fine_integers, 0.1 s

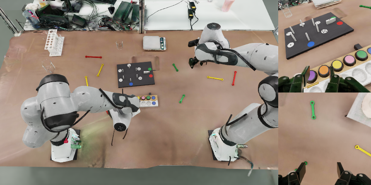R 449 -361 220, 0 0 -100, 35 -94 0, 67. L 269 86 71, 77 -15 -62, -31 -94 -15, 43. Camera -300 28 1286, 45 0 -89, 0 -100 0
44871,-36055,21953,30911,5567,-3,6692,26892,8620,7067,27729,-5431,13681,4334

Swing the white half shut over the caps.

44871,-36054,21953,30909,5552,3,6656,23497,9184,7293,27702,-3042,14908,4373
